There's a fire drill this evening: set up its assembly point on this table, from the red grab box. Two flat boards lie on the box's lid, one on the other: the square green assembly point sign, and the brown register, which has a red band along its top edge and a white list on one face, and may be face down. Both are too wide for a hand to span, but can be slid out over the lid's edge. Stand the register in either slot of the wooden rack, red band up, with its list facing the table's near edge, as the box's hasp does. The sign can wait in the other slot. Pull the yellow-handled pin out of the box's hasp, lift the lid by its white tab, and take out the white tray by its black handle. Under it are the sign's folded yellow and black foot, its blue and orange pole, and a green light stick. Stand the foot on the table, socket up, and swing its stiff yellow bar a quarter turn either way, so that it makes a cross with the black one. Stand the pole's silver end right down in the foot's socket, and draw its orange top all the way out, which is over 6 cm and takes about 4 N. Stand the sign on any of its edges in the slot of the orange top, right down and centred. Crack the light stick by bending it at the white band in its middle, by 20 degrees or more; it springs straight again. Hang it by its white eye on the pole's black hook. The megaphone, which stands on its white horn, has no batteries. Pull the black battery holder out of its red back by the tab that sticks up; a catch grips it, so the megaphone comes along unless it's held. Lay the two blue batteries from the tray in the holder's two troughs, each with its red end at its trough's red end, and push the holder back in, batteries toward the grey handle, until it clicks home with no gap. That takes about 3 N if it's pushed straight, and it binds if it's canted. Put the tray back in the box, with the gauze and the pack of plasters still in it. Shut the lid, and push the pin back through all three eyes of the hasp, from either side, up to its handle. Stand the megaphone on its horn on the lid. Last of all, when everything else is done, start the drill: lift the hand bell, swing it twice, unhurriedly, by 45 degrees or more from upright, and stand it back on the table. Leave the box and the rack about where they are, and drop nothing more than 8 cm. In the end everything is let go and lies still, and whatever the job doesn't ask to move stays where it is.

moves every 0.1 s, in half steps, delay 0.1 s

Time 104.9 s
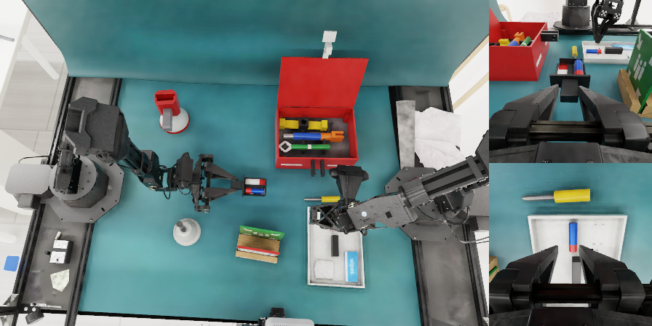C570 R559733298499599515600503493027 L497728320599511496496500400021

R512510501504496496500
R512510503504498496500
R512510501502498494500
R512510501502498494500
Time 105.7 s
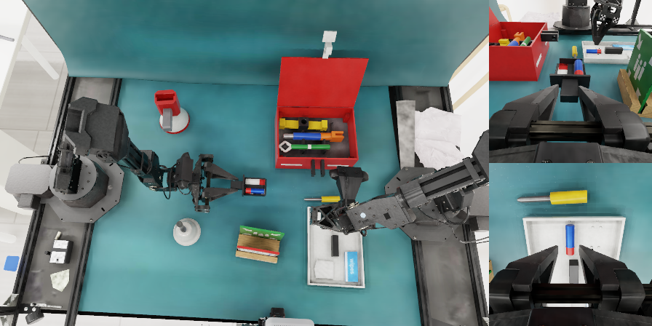C570 R560734298500599516600501493027 L497728320599511496496500400021

hold
hold
R500526500
R500552498
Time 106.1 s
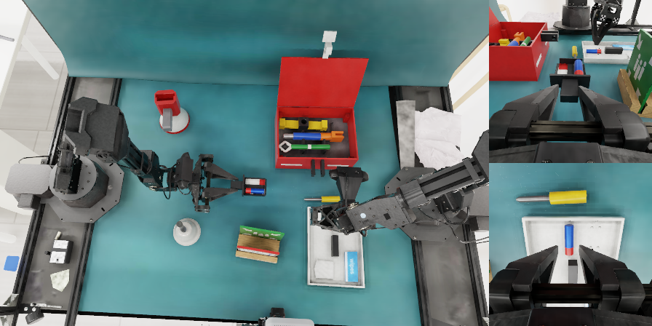C570 R561735298501599516600500494027 L497728320599511496496500400021

R498552500
R498540500
R498520500
R500508500
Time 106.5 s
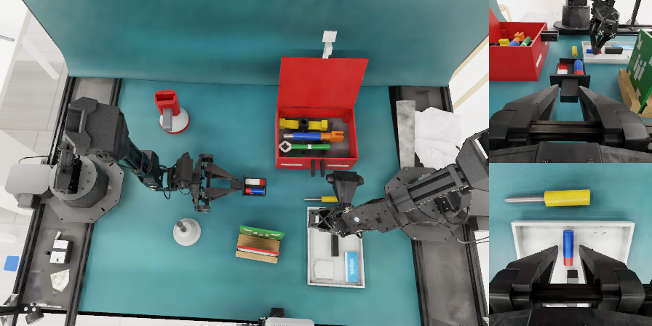C570 R561743298501599516600500494027 L497728320599511496496500400021

hold
hold
R498500500500500502473
R498500500500500502473
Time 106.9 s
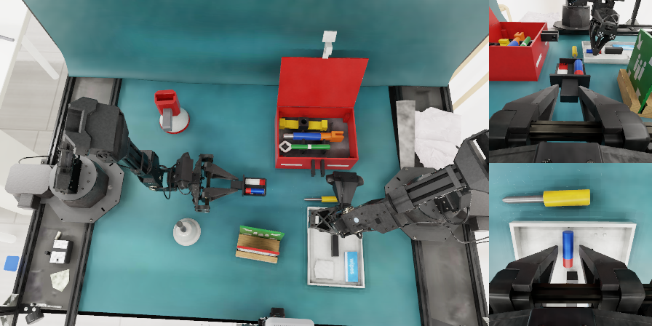C570 R561743298501599516600500494014 L497728320599511496496500400021

R500500500500500500486
R498500500500500500489
R498500500500500500489
R498500500500500500489
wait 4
R494462498498500502490
R490428497498502504490
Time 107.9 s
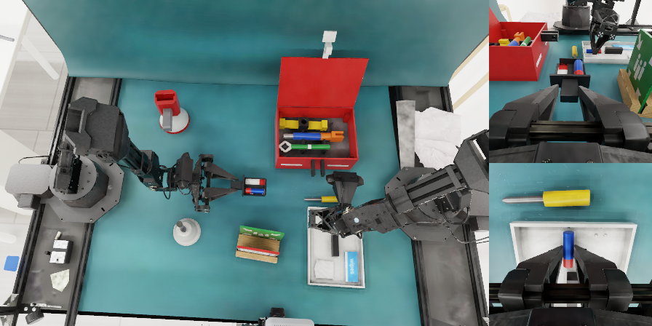C570 R561742298502599517600499494012 L497728320599511496496500400021

R464392507493486513490
R443378520489470519490
R414396538491452521490
R397418547493438521490
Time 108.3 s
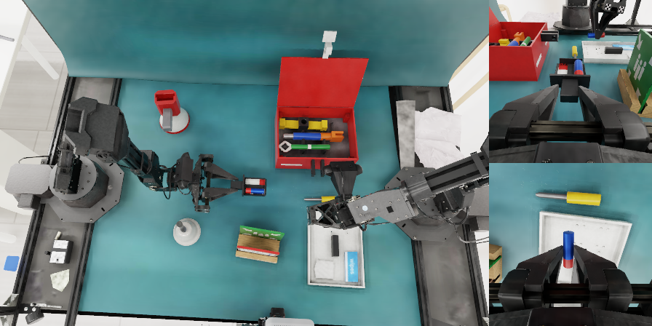C570 R551723302490599510598507519012 L497728320599511496496500400021

R389436550499430520490
R387442550506428522490
R389452548509428519490
R391454546511428519490
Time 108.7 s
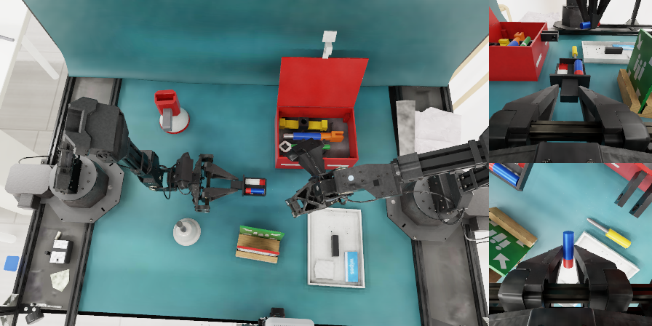C570 R535716309479598505580514559012 L497728320599511496496500400021

R393462546515430517490
R395466546517430517490
R395474544521430517490
R395478546521430517490
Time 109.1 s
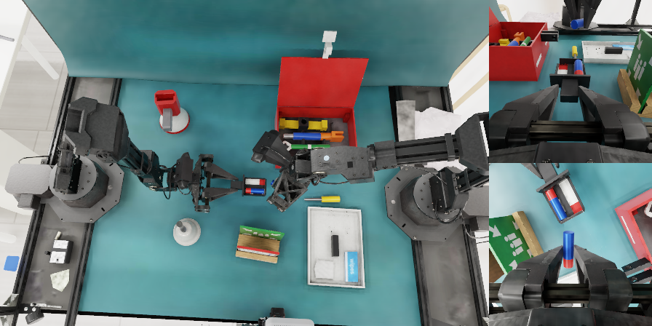C570 R519713316471596503542510590012 L497728320599511496496500400021

R405494541521434515490
R414506538521440515490
R452518523513466511490
R483528511505488508490
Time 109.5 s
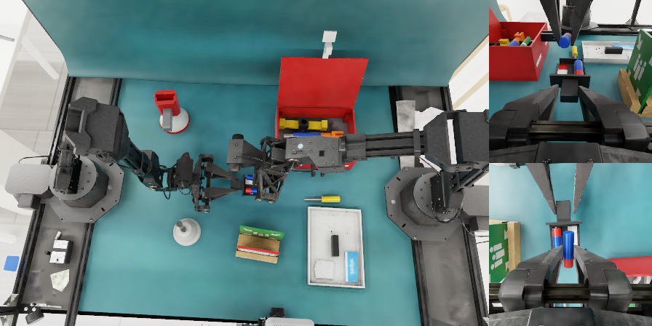C570 R506718322466594501505500600012 L497728320599511496496500400021

R496518504
R502516502
hold
R498496502
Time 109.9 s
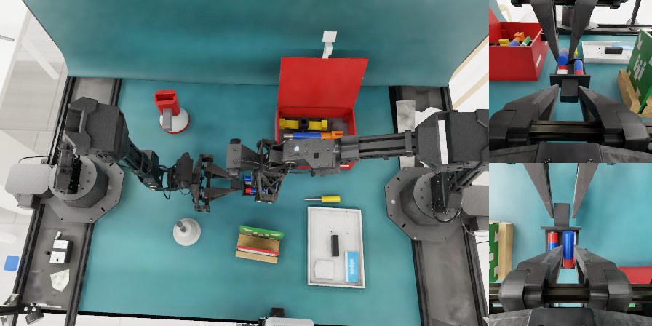C570 R507722322465594502504500600012 L497728320599511496496500400021

R496492502
R496488502
R496488504
R496490504
R496488504
R498490502
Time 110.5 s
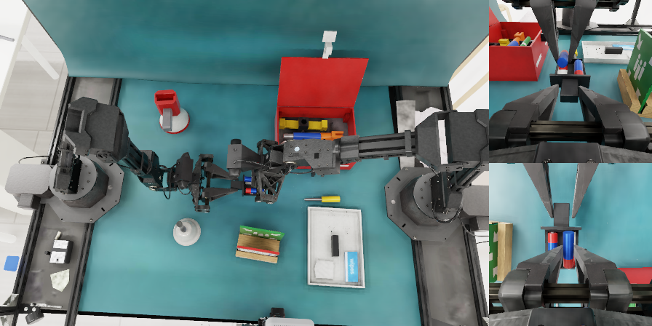C570 R507722322465594501504500600012 L497728320599511496496500400021

R498490500
R498490500
R500492500
R500496500
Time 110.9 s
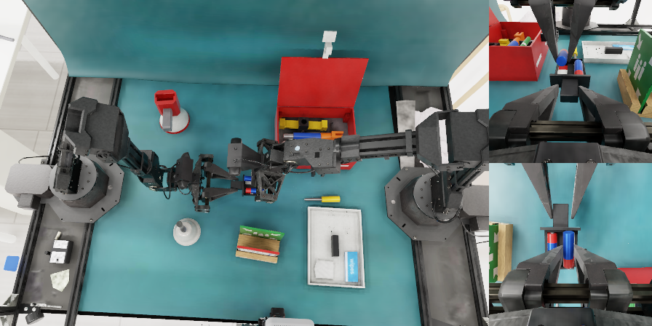C570 R506721323464593501505500600012 L497728320599511496496500400021

hold
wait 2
R502510502
R504518502
R508524501
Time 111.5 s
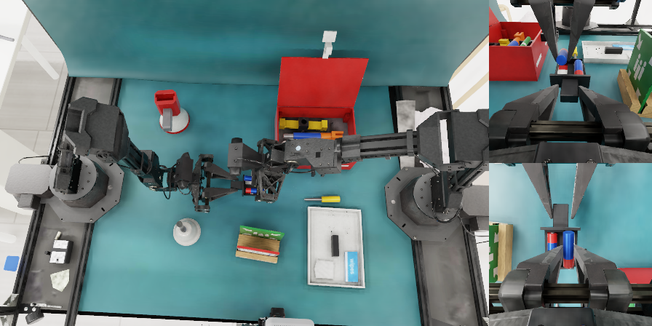C570 R507722323463593501504500600012 L497728320599511496496500400021

R508526501
R508526501
R504522502
R504518500
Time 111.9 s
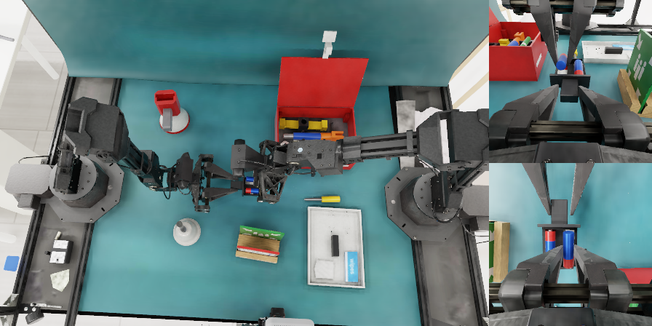C570 R508724323463593502505500600012 L497728320599511496496500400021

R502516500
R502514500
R502512500
R502512500
R502512500
R502512500
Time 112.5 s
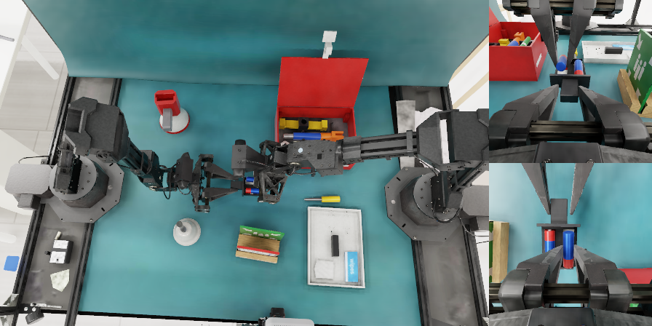C570 R508725323463593502505500600012 L497728320599511496496500400021

R502506498
R500506500
hold
hold
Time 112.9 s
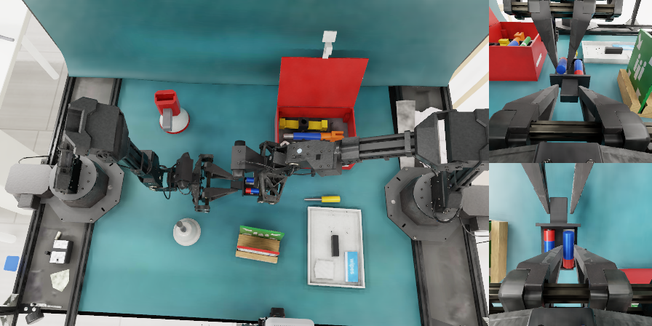C570 R508726323463593501505500600012 L497728320599511496496500400021

hold
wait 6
R502500500500500500514
R500498500500500500512
R500498498500500500509
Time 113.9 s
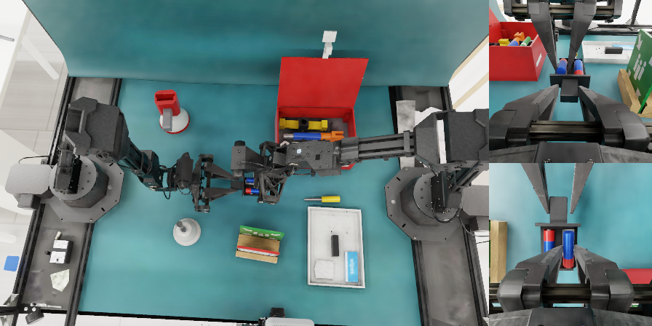C570 R508726323464593501505500600023 L497728320599511496496500400021

hold
hold
hold
R496456502500498504500
R494416502502498506500
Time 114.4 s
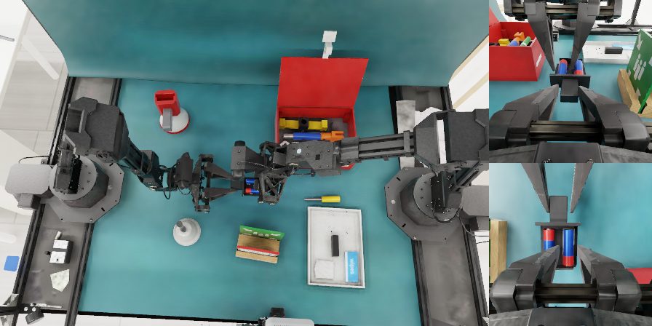C570 R509726323465594501504500600023 L497728320599511496496500400021

R514402531514474503523
R538408559528450498523
R556434580533438490512
R562450586533434488500
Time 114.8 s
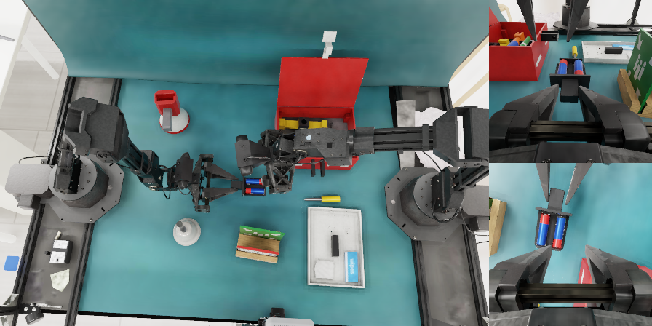C570 R514713330467594504477488596045 L497728320599511496496500400021

R566468586531432482500
R568478583529432478500
R566492584522430476500
R562500584518430475500
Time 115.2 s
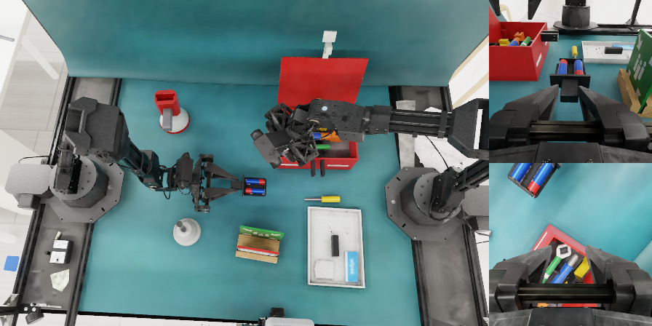C570 R525710346476597508433478571045 L497728320599511496496500400021

R562504584512430473500
R562508586510430471500
R562522586502430470500
R562530588498430470500
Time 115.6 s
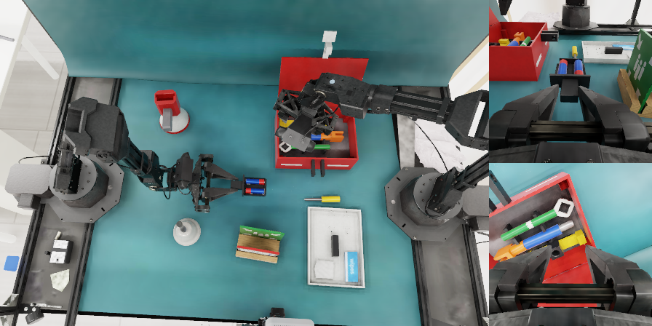C570 R537712360490599506405488530045 L497728320599511496496500400021

R549552563494450476500
R535570540493470484500
R515560513493484492500
R506546502496494496500
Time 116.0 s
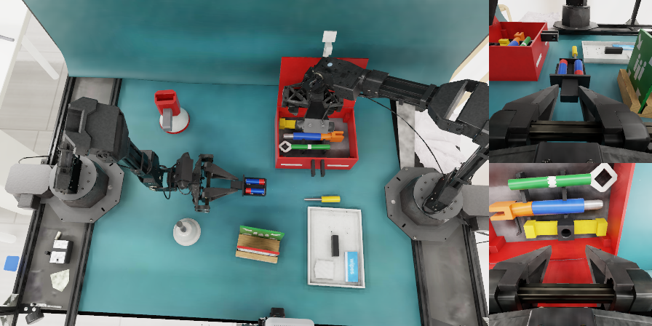C570 R543721369499600502400499506045 L497728320599511496496500400021

R506528496
R506514496
R506508496
R506506496
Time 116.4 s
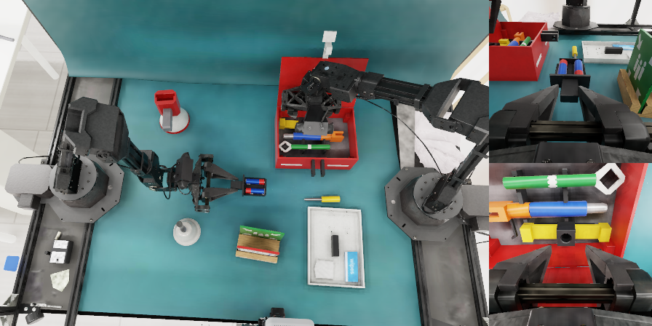C570 R543724370499600502400499505045 L497728320599511496496500400021

R506508496
R506506496
R504506496
R502502498
R504502500
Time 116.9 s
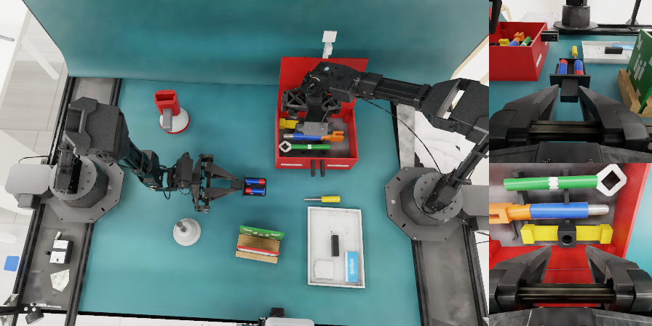C570 R543724369500600501400500505045 L497728320599511496496500400021

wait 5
L481480519505494514490
L463462541508490526490
L441432574511478535490
L427422601511470543490
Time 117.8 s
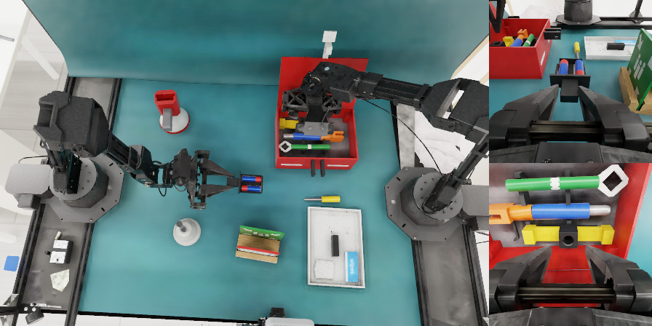C570 R544724369500600500400500506045 L492721325597524501500504400021

L422410610507466544490
L424406612503464542490
L421408608495464546490
L423404608491464547490
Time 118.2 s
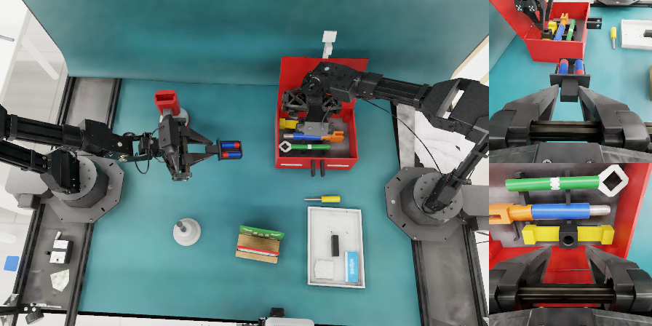C570 R544724369500600500400500505045 L477705343585548520519508402021

L421402608484464555490
L419400606474464558490
L423406602467476567490
L425412600463486573490
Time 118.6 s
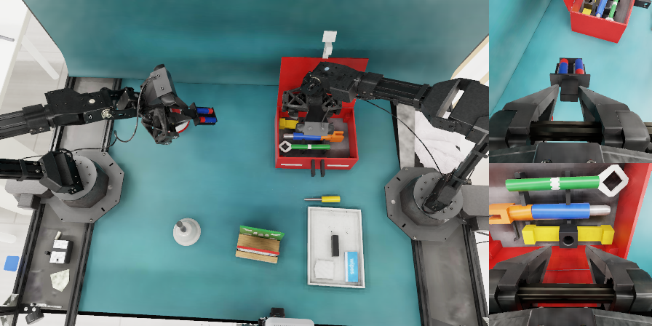C570 R544724369500600500400500505045 L463689360558577526533507406021

L443438576476520562490
L459462551491550547490
L478476530502568530490
L486486523508574524490
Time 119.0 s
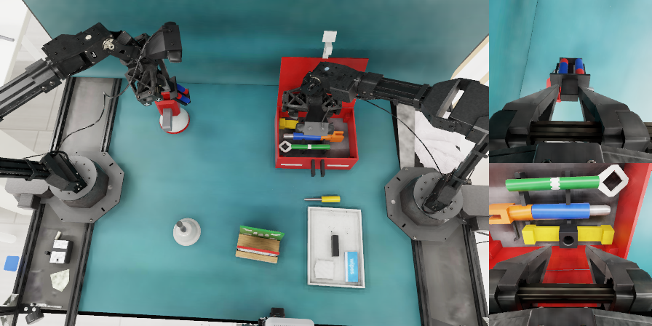C570 R544724369500600500400500505045 L454682370533594510506508400021

L487490521510576521490
L486494523510576521490
L488492523509576519490
L488494523509576519490
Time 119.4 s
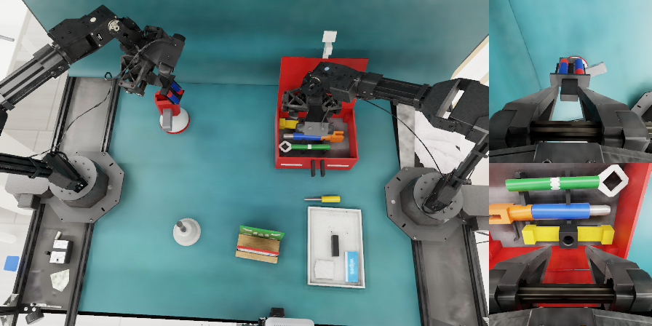C570 R544724369500600500400500505045 L451682372523597502454513412021

L487494521510576521490
L485494521510576521490
L485494521510576521490
L487492519510576521490
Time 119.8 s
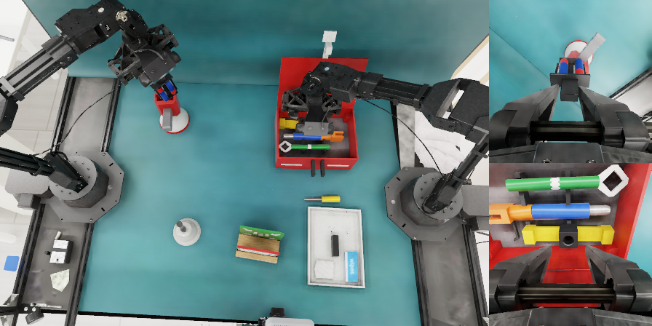C570 R544724369500600500400500505045 L448682375511599500416510447021

L491498519509576519490
L491502515509578519490
L497520510505550514490
L498540504501522508490
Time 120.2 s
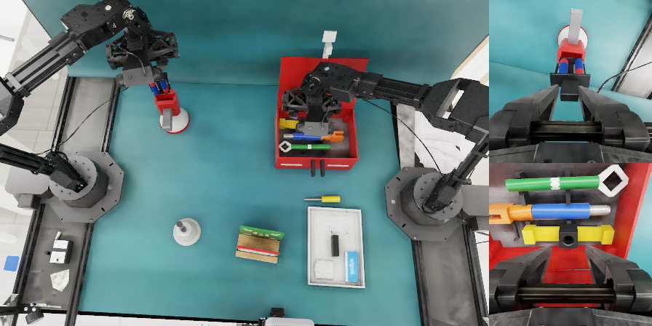C570 R544724369500600500400500505045 L446682378502600504401502489021

L502538504498506504490
L504526504500502502490
L504512502
L502508500
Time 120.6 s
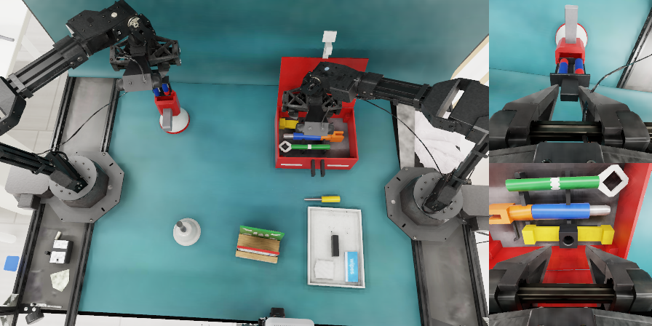C570 R544724369500600500400500505045 L446687379502600506400502491021

L502506500
L500504500
L500504500
hold
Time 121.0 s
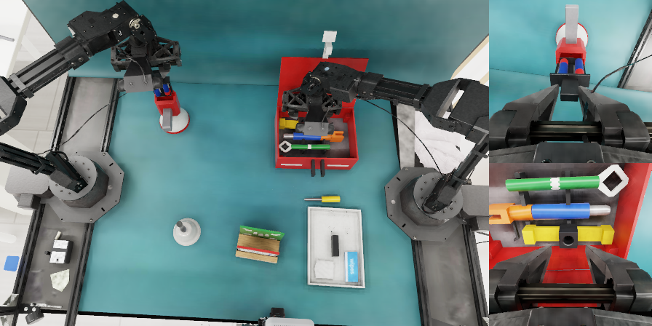C570 R544724369500600500400500505045 L446688379501600505400502491021

hold
hold
hold
L502496500
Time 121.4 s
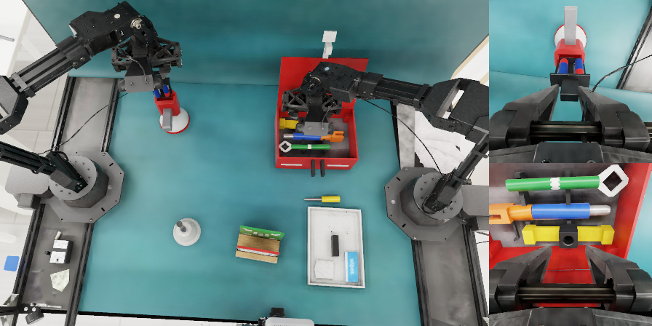C570 R544724369500600500400500505045 L447688379501600505400501491021

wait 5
L502504502
L504510504
L504516502
L502522500
L498528496500500502490
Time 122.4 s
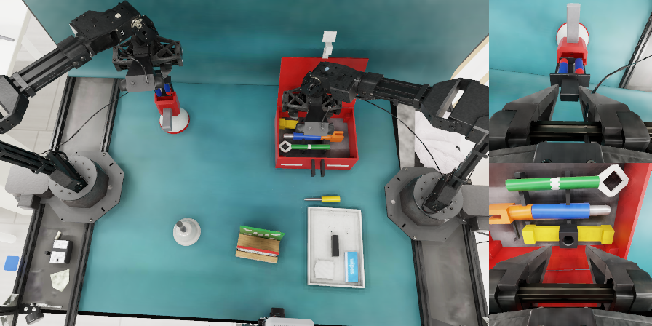C570 R544724369500600500400500505045 L447688379502600506400502492021

L496530494
L496526494
L496522494
L496516494
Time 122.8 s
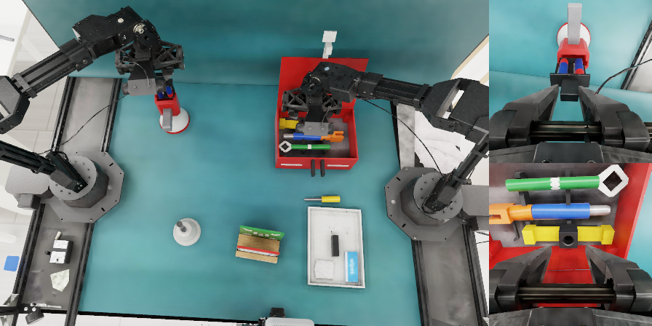C570 R544724369500600500400500505045 L448691379502600506400503492021

L494516494
L494516494
L494516494
L494516494
L494516494
L496514496
L496514496
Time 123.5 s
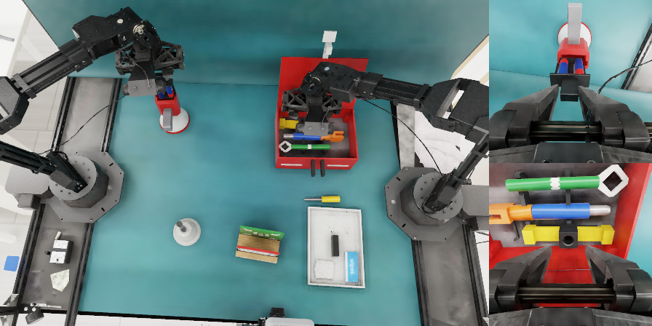C570 R544724369500600500400500505045 L448691379502600507400503492021

L498512496
L496512496
L496512496
L496512496
L496512496
L498512498
L498512498
L498512498
L496512496
L498498498500500502490
L502484502
L500482500
L502478500
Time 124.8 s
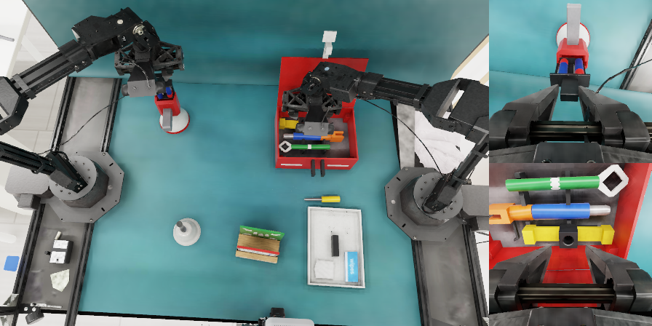C570 R544724369500600500400500505045 L447690379501600506400501492021

L502476504
L504478504502500496490
L504482504
L504486504
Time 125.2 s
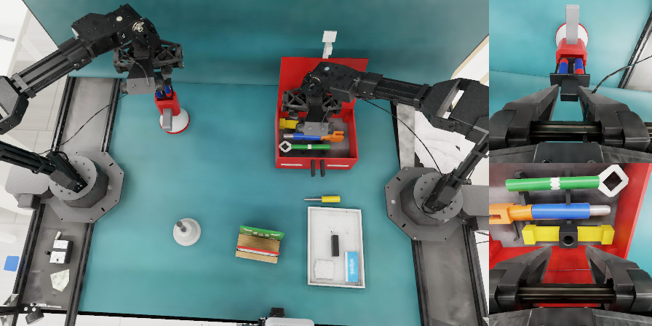C570 R544724369500600500400500505045 L447689379501600506400501492021

L504486504
L502488502
L504488502
L502488504
L502488502
L500492500
L500494500
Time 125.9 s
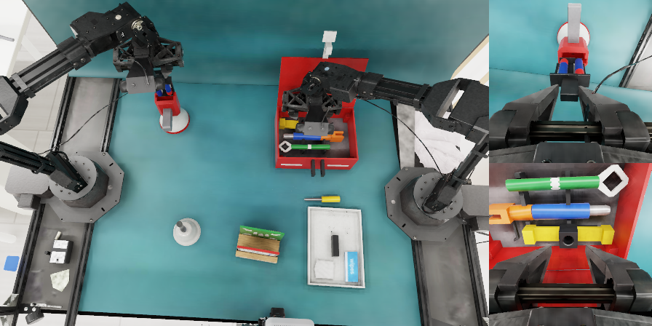C570 R544724369500600500400500505045 L448687379502600507400502492021

hold
hold
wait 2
L496512498
L492524495
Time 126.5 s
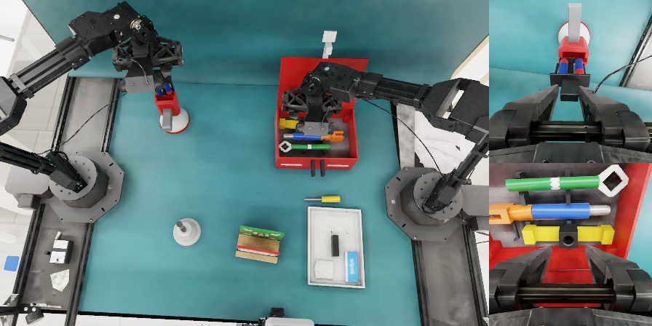C570 R544724369500600500400500505045 L448687379502600507400503492021

L489522493498500502490
L489518493
L494518496
L496524498
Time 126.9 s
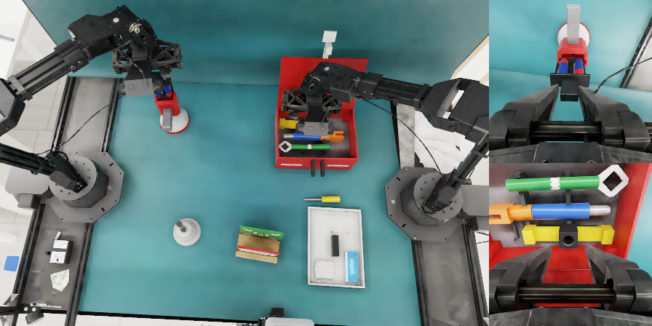C570 R544724369500600500400500505045 L447689378503600507400503492021

L496530498500500502490
L496532496
L494528494
L494524494
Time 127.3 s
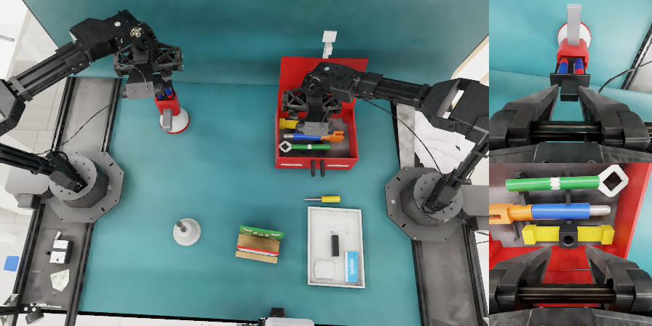C570 R544724369500600500400500505045 L447691378504600509400504492021

L496518496
L500512498498498504490
L500514498
L500514500
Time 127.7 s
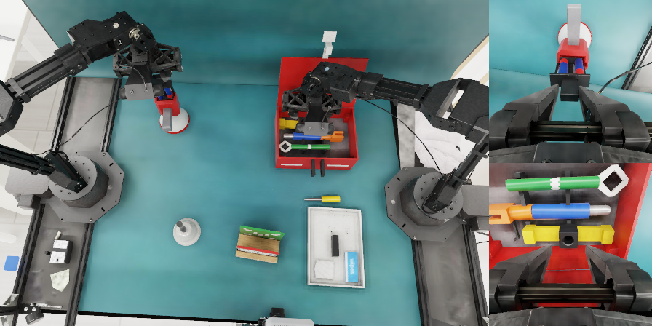C570 R544724369500600500400500505045 L447691378504600509400505492021

L500512500
L498514498
L498514498
L500512500
L498514500
L500510498
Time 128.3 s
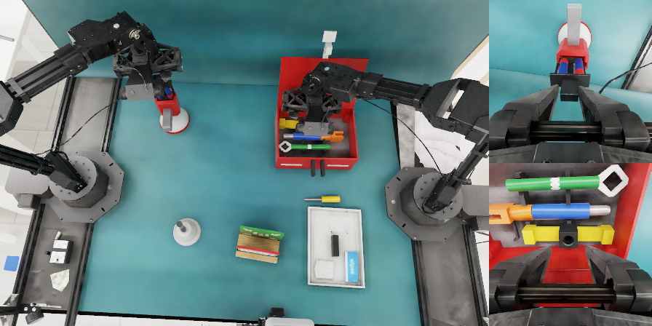C570 R544724369500600500400500505045 L447691378504599509400505492021

L500510498
L498512498
L498510500
L498510500
L498512498
L498512498
L498512498
L498512500
L498512500
L498512498
L498500498
L498488500
L500480500500500500490
L502470500
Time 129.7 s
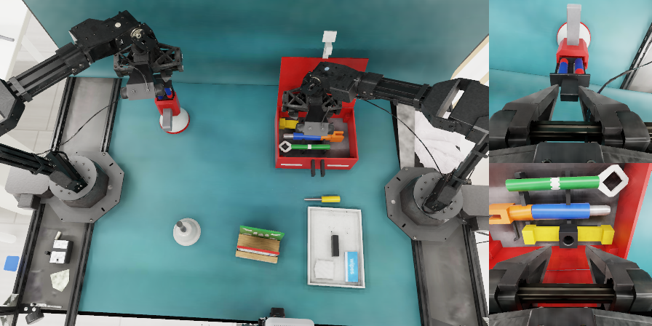C570 R544724369500600500400500505045 L447691378502600508400503492021

L502470502
L502472502
L502478500
L502484500
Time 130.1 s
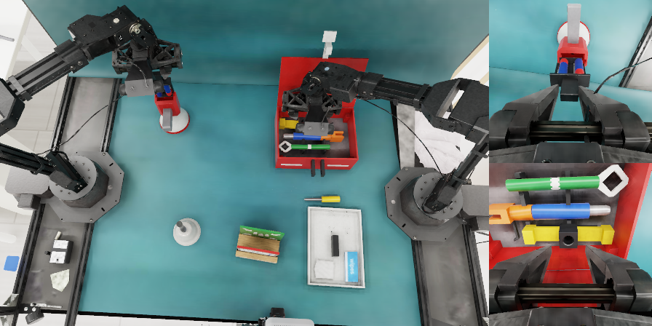C570 R544724369500600500400500505045 L447688378502600508400503491021

L502486500
L502488500
L500488500
L500490500
L500490498
L500492500
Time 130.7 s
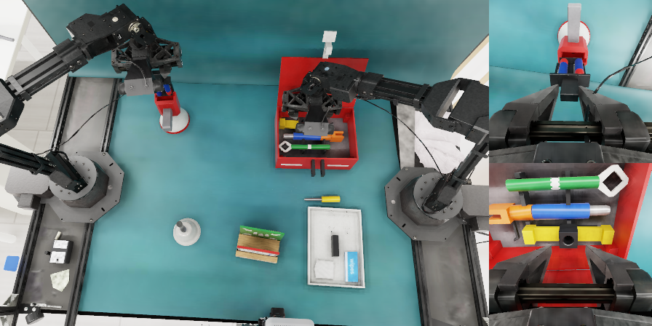C570 R544724369500600500400500505045 L447687378503600509400504491021

hold
hold
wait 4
L496518500494500500490
L494536500486500503490
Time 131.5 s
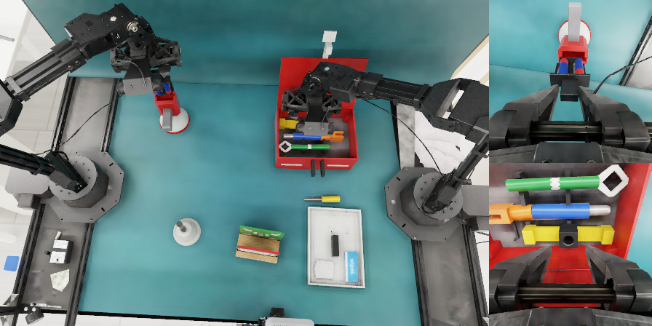C570 R544724369500600500400500505045 L447686378504600509400504492021

L490538503486498503490
L490534503488498505490
L492526499492500505490
L492526497494500506490
